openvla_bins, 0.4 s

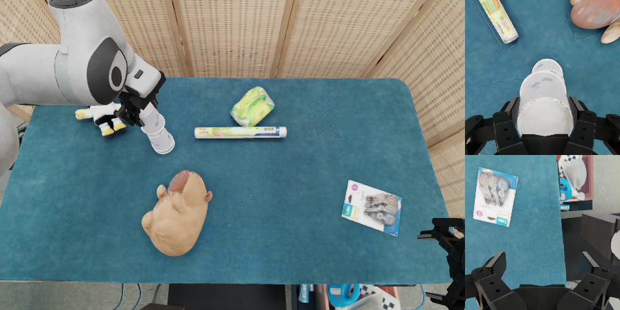R 341 191 422, 0 36 93, -11 93 -36, 85. L -237 -116 672, 2 38 92, -45 83 -33, 57. Camera 768, 0 -37 -93

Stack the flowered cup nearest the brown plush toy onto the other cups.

128 128 128 128 128 128 255 128 128 128 128 130 129 171
